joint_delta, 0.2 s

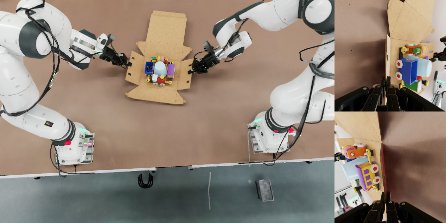R joints -17 35 49 -139 81 151 -49, 326 -135 47, -20 79 -58, -15 -61 -78, 6. L joints -26 22 4 -138 -84 131 62, 395 216 55, -12 -74 -66, -13 -64 75, 6. Camera -255 16 1139, 31 0 -95, -6 -100 -1

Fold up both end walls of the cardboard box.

R584407487500364533755501 L431442489481586612354499
